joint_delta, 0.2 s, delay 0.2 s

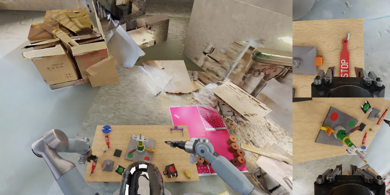R joints -113 4 85 130 -50 40 -18, 406 -174 701, 48 57 -67, -30 82 49, 21. L joints 120 50 -30 -95 42 -23 2, 374 410 402, -1 0 -100, 7 100 0, 49. Camera -59 1 1676, 68 -3 -74, -1 -100 2

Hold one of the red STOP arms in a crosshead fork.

L541502483522500518500500
